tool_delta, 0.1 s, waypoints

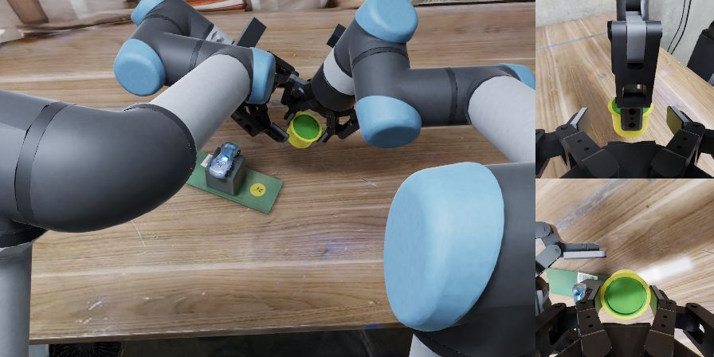R 66 859 696, -32 94 13, 86 34 -37, 52. L 43 854 708, 77 55 -32, -39 0 -92, 85. Camera 1009, 0 82 57, 100 0 0

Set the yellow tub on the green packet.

R500501501499500500460 L499502520499500499501
